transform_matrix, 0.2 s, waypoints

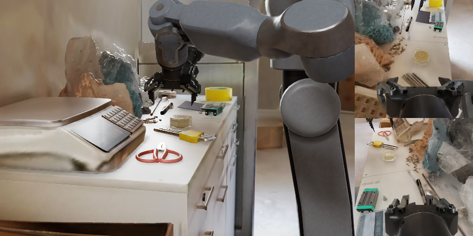R 427 -348 75, 16 73 -66, 98 -21 0, 41. L 350 88 91, 14 -69 -71, -99 -17 -3, 98. Camera 94 1233 276, 20 -96 -19, -98 -21 0
right matrix: 0.140 0.977 0.163 0.427 0.643 -0.215 0.735 -0.348 0.753 0.002 -0.659 0.075; gripper: 0.041
left matrix: 0.096 -0.985 0.141 0.350 -0.707 -0.167 -0.687 0.088 0.701 -0.034 -0.712 0.091; gripper: 0.098

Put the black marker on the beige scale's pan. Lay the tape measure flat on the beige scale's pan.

right matrix: 0.060 0.995 0.073 0.449 0.663 -0.095 0.743 -0.353 0.746 0.004 -0.666 0.071; gripper: 0.040
left matrix: 0.009 -0.999 0.043 0.359 -0.725 -0.036 -0.688 0.059 0.689 -0.024 -0.724 0.086; gripper: 0.097
